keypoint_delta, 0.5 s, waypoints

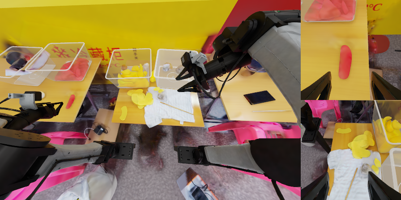R 113 287 214, -76 65 0, 0 1 100, 58. L -540 403 183, -10 60 79, 99 9 6, 59. Camera 509, -3 90 44, 100 4 0

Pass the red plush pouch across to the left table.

R500500500500500496500499505 L508478501506489508498477516
